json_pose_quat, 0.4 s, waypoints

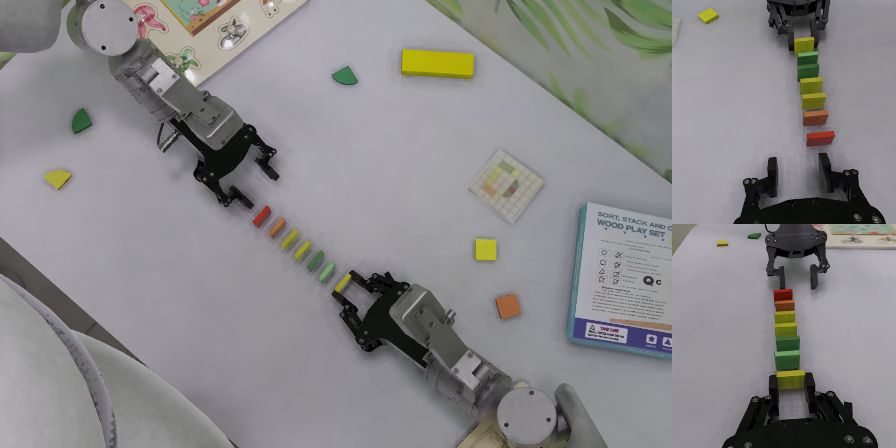R 288 -20 20, 1 93 -37, 100 -1 0, 24. L 315 156 22, -1 -78 -63, -100 2 0, 40. Camera 166 -95 1004, 17 14 -98, 63 -77 0
{"right": {"position": [0.288, -0.020, 0.020], "rotation": [0.393, -0.590, -0.582, -0.398], "gripper": 0.024}, "left": {"position": [0.315, 0.156, 0.022], "rotation": [0.307, 0.633, -0.643, 0.303], "gripper": 0.040}}

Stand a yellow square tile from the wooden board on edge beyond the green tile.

{"right": {"position": [0.288, -0.020, 0.017], "rotation": [0.394, -0.589, -0.582, -0.399], "gripper": 0.017}, "left": {"rotation": [0.306, 0.633, -0.643, 0.303]}}
